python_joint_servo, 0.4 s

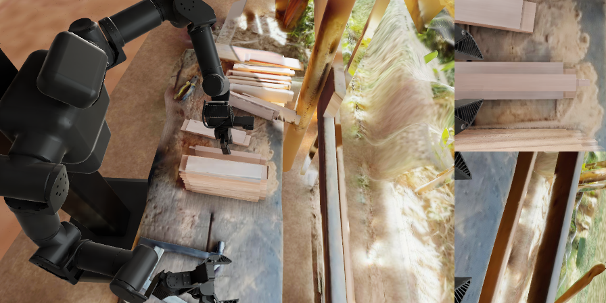R joints 11 -9 -17 -118 7 45 36, 485 -332 159, 80 20 -57, 27 -96 3, 108. L joints 78 138 45 -106 146 16 44, 413 193 120, 17 -1 -99, -5 -100 0, 50. Camera 461 -466 1156, -4 53 -85, 100 8 0
right.servo_j([0.188, -0.162, -0.300, -2.063, 0.127, 0.785, 0.632])
right.gripper.move(0.108)
left.servo_j([1.363, 2.414, 0.778, -1.847, 2.554, 0.278, 0.770])
left.gripper.move(0.050)

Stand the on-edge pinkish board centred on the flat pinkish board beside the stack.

left.servo_j([1.177, 2.199, 0.752, -2.089, 2.564, 0.344, 0.877])
left.gripper.move(0.080)
